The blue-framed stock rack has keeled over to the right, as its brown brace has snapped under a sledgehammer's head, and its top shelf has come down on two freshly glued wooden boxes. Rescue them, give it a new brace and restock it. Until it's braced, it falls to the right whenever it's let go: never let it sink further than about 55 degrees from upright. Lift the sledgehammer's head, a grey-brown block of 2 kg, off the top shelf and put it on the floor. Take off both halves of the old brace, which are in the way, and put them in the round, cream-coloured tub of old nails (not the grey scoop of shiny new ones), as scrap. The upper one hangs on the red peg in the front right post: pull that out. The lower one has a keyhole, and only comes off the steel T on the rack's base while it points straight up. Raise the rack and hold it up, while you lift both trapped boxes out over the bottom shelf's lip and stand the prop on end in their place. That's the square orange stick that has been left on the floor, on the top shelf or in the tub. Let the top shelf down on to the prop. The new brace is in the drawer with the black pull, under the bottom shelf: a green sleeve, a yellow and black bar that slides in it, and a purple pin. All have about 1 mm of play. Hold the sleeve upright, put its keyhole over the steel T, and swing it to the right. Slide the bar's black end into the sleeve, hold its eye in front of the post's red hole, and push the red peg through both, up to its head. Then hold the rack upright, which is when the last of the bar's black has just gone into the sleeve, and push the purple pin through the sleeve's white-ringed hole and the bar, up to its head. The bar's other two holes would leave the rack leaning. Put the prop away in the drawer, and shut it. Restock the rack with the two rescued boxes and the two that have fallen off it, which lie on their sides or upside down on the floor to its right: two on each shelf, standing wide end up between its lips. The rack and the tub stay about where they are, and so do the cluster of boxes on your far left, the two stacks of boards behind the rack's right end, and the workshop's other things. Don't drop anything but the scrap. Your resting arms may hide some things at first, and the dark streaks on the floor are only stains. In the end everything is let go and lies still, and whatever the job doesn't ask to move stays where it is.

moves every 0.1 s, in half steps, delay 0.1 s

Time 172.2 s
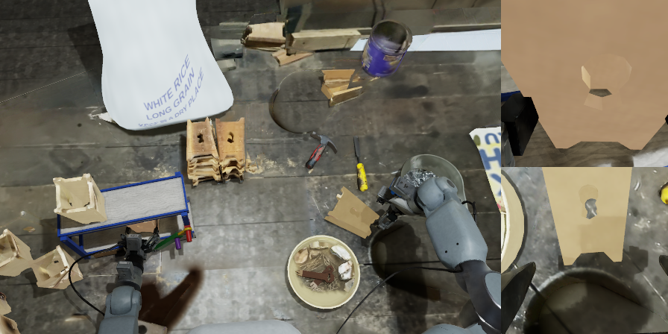C565 R612834365478596515555500584100e626722272 L415845363504534594600501496082e421770215

L504510499497500500515
L504502499500500500513
L504506496500500500505
L503510495
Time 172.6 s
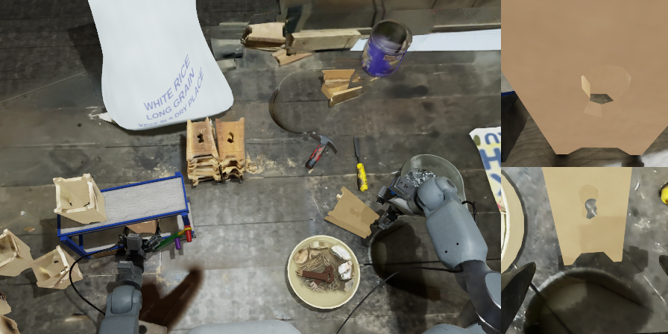C565 R612834365478596515555500584100e626722272 L415845364503533594600501496096e421771216

L503512495
L503506497
L503504497
hold
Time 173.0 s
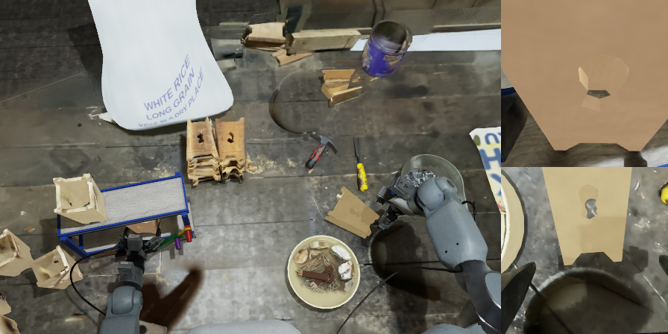C565 R612834365478596515555500584100e625723273 L415846363504534594600501496096e421770214

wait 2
R494522502 L500492476
R491544505500498497500 L500484452
R484574506 L493476426
R483590507 L491466414
R484592506 L479476419499496501500
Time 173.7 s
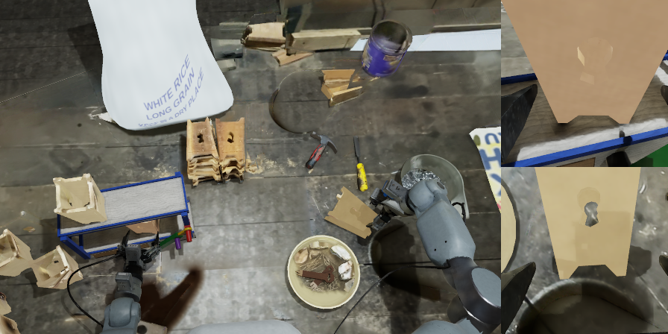C565 R607847367478596515554499584100e619729277 L415842350504534594600501496096e420767204

R491586505 L467486433500492500500
R500570503 L437502435500482500500
R503556500 L414516430500476500500
R508540501 L401524422500472500500
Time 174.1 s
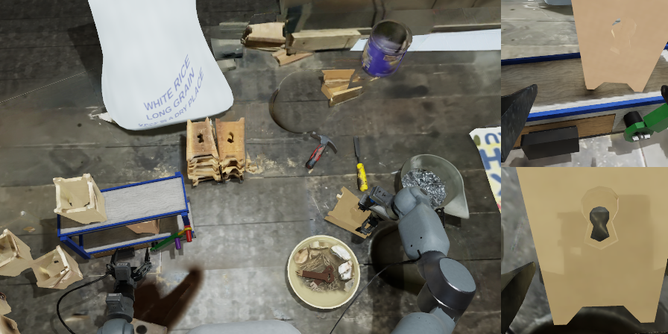C565 R604861368478597515554499584100e608737283 L404842336493534594600500507096e421763193

R505530503 L392528417499470501500
R507516505499500499460 L390530415497468500500
R507506502499500499460 L390528415497468500500
R506498500499500499471 L390528415500470500500
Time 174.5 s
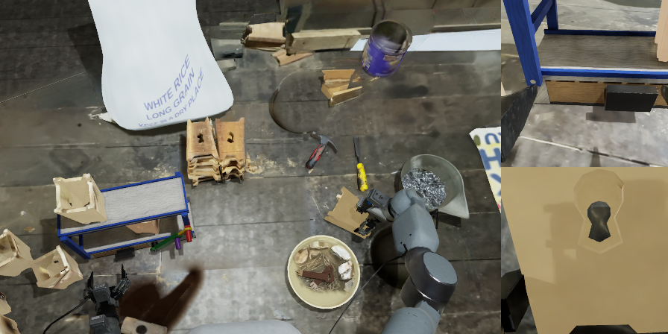C565 R605865369479597514554500584085e603739287 L382847320473535590596500529096e423761188

R501500499500500500476 L390528415500470500500e498494491
R500500500500500500476 L404526425497474500500e495494494
R501500499500500500476 L419522436499478501500
R501500499 L439514455499484501500
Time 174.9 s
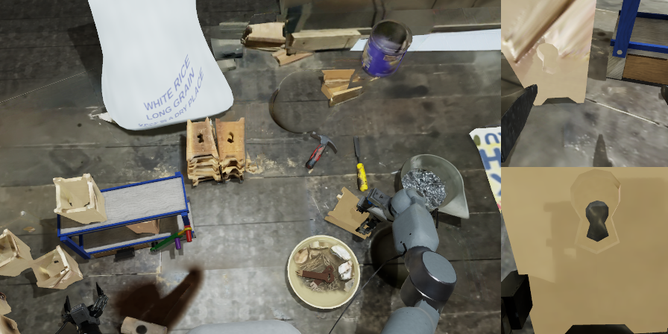C565 R605865369479597514554500584085e602739287 L363851306457534583589500546096e424760186

R500500500 L458512468499488501500
R500500500 L478502487500494500500
L492500497
hold
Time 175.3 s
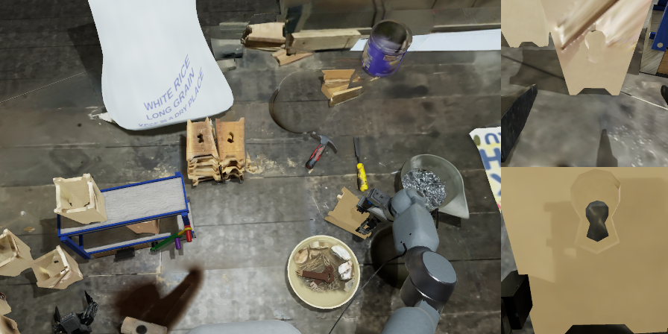C565 R605865368479597514554500584085e602739287 L358853301453535581586501550096e424761187

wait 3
L486508520
L475518541
L461524564
L457532572
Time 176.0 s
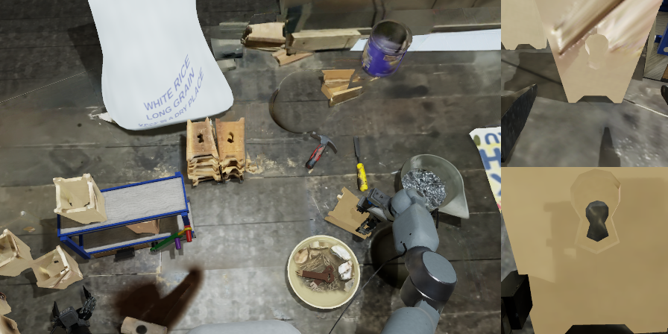C565 R605865368479597514554500584085e602739287 L353856309453535581586501550096e422764194

L461528564
L467526550
L475520535
L481514527
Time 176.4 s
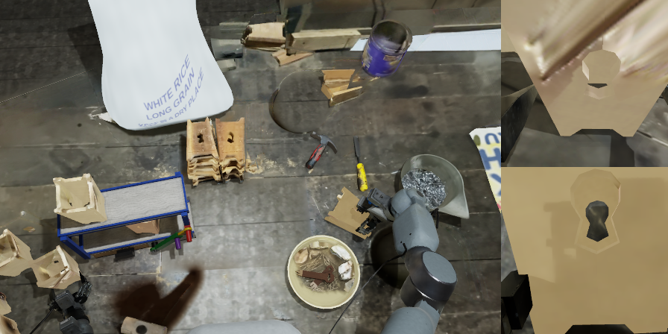C565 R605865368479597514554500584085e602739287 L347860320453535581586500550096e418768207

L489508512500500500460
L496502504500500500460
L499502499500500500462
L500500500500500500473
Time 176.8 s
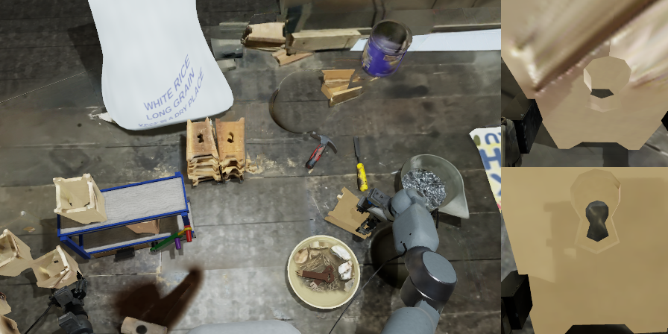C565 R605865368479597514554500584085e602739287 L345861322453535581586500550077e418768210

L500500500500500500472
L500500500500500500472
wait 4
L500480500
L500460500
L501446499
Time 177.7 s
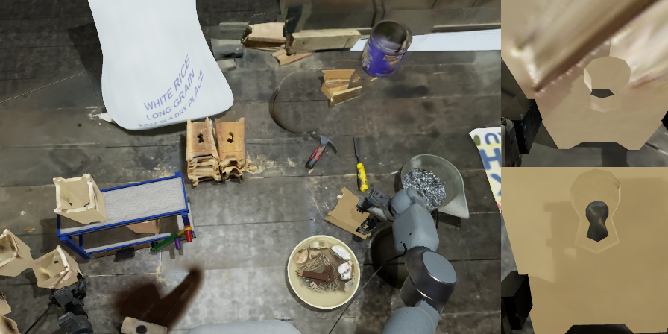C565 R605865368479597514554500584085e602739287 L346858321453536580586500551077e417767206

L504442496503502503490
L524450479501508501490
L538454461501512501490
L555458459501516501490
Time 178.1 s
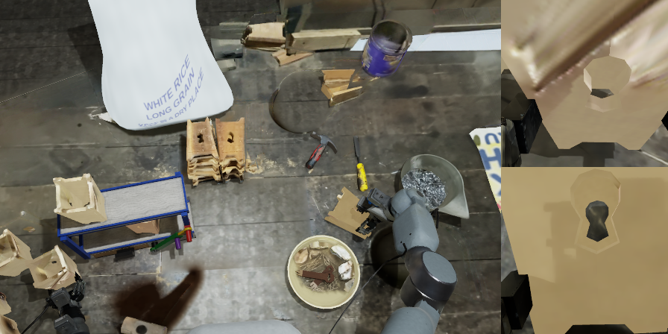C565 R605865368479597514554500584085e602739287 L350850316456536583588501547077e418763196

L567456467503516500490
L581458489503516500490
L589466504501516501490
L600472529503516500490
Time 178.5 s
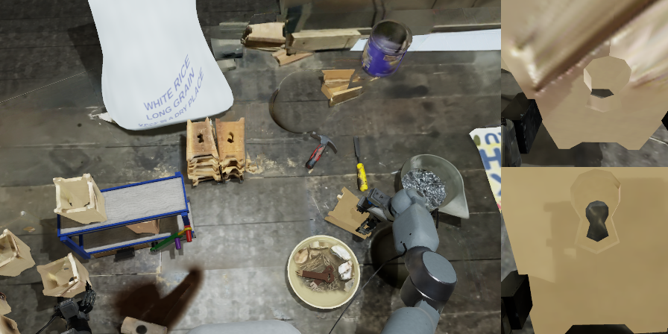C565 R605865368479597514554500584085e602739287 L366844312466535587593501536077e419758185

L607478542501516499490
L596482546501514499490
L578482543503510500490
L556488533503506500490
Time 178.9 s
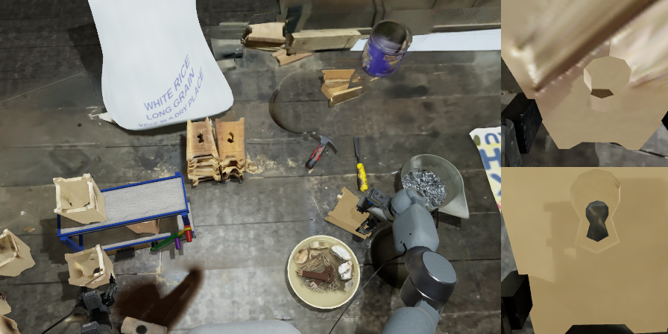C565 R605865368479597514554500584085e602739287 L385842319474536590596501527077e422757183

L541488528501506499490
L516492515
L504490510
L500492506
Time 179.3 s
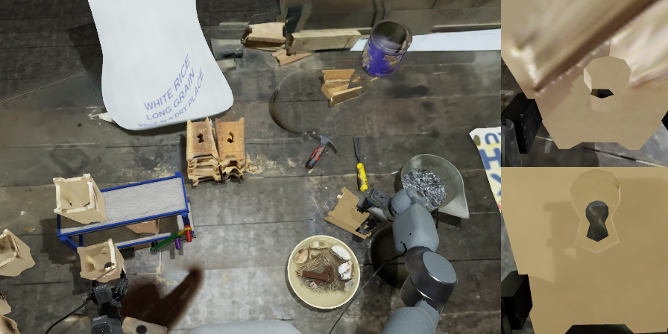C565 R605865368479597514554500584085e602739287 L390841323477536590597500525077e422758184

L500494506
L498494504
L498494504
L498496504
L497496503
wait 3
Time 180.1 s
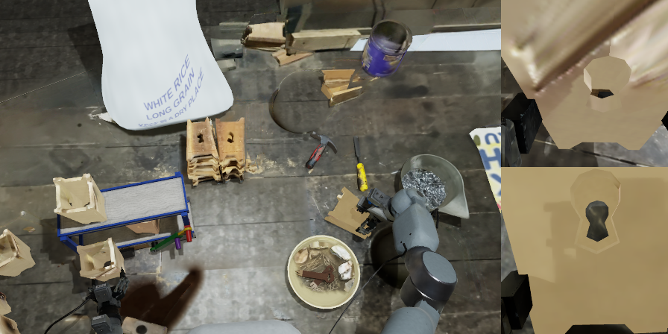C565 R605865368479597514554500584085e602739287 L390840323477535591597500525077e422759185

hold
L496500525
L491502550
L485500580
L482504591
L480502595
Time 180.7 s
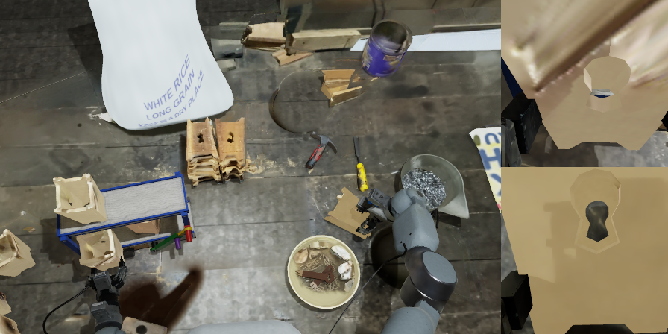C565 R605865368479597514554500584085e602739287 L386840339476535591597500525077e420764196

L482504591
L485510577
L488514564
L490522541
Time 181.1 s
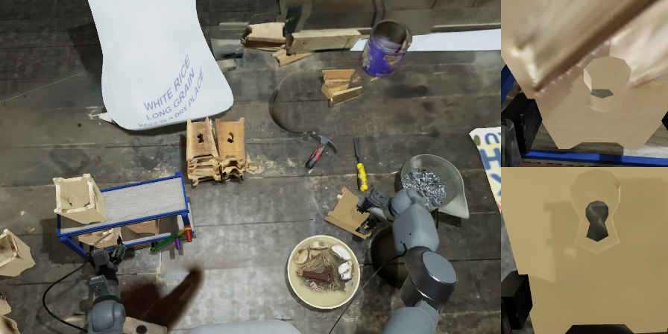C565 R605865368479597514554500584085e602739287 L384841353476535591597500525077e419768207

L494524524
L498526510
L503524503
L503516500500500500515
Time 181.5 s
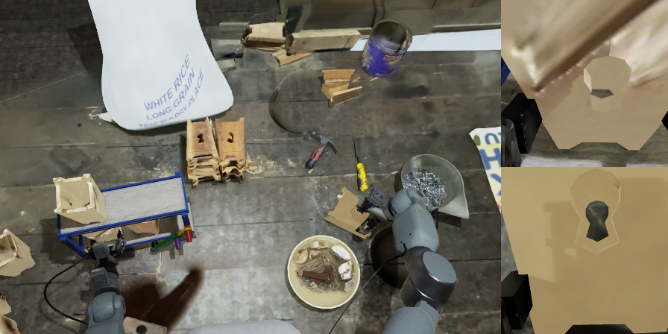C565 R605865368479597514554500584085e602739287 L382845356476535591597500525077e419769213

L503508500500500500515
L504504502500500500513
L504508499499500499505
L504508496
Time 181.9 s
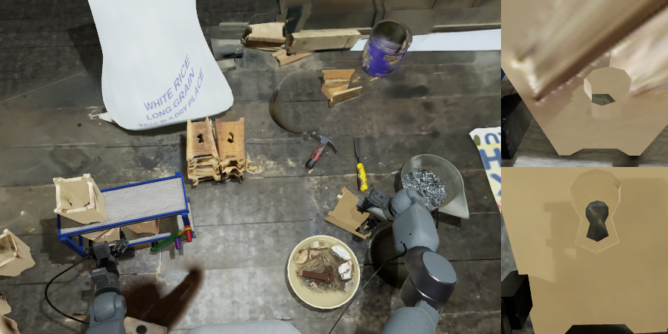C565 R605865368479597514554500584085e602739287 L382845356476534591597500525091e419770214

L503506497
L501504499
hold
hold
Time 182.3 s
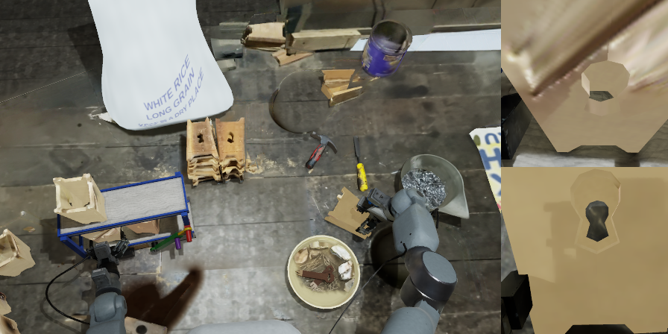C565 R605865368479597514554500584085e604739286 L383846356476535591597500525091e419769213

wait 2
R500476500 L506492479
R500454500 L512484460
R497436505 L517476432
R485432508 L522466419
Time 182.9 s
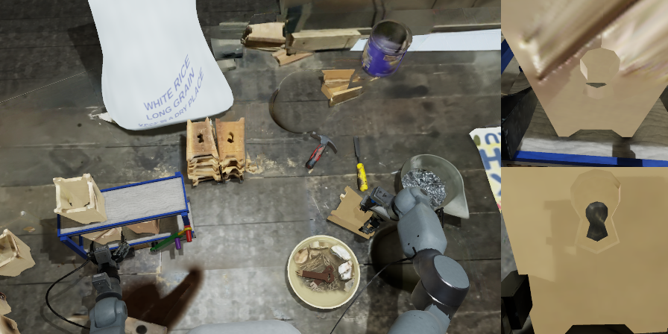C565 R607858368480597513555500584085e610735283 L385843349476535591597500525091e420767205

R473442503504496504490 L532464424500502500500
R466452501505496509490 L542460439500506500500
R435458490507496517490 L562450453501512499500
R413456481510494523490 L579442457500516497500
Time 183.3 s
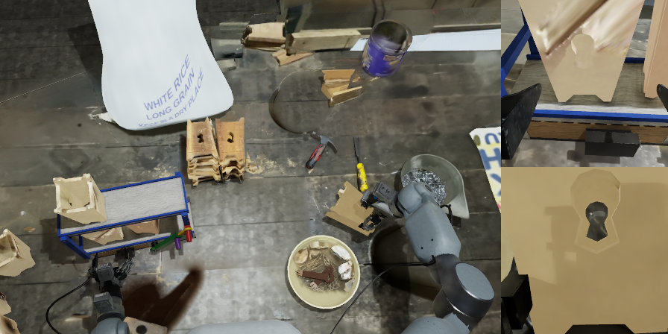C565 R600848367474595516554501584085e618731276 L394836335480536591598499521091e421761190

R391452474514492528490 L593436458500518497500
R374446473516490534490 L603432457502520496500
R369446469516490534490 L605432455502522496500
R372446467516492534490 L602432455502522496500
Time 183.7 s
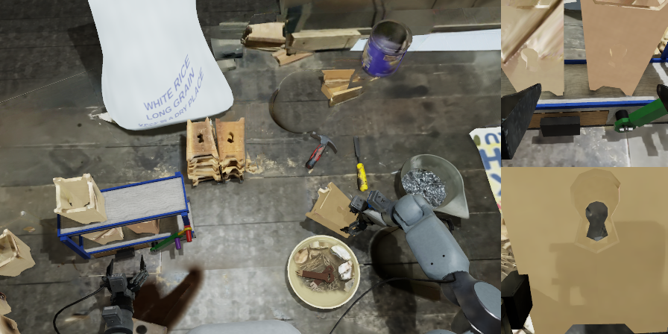C565 R578838361453585524549503587085e624730266 L414824326494536593600497508091e420752177

R370448465515492535490e510514454 L602432455500520494500
R373450465514490533490e504520459 L603434454499520496500
R370450468516492534490 L605432455500522497500
R370450468516492534490 L603432454502522496500
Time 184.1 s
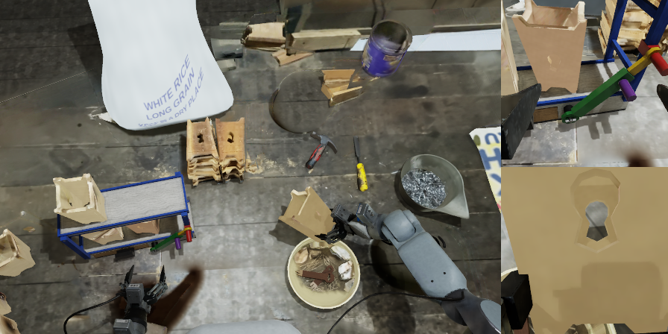C565 R553828354433568529543504590085e626732258 L434811317509536593600494493091e419741167

R369454464514492533490 L602434455500520494500
R369456467515492532490 L602436455499520496500
R370458465515492532490 L589442461500518497500
R369460464514492533490 L574450466502514496500
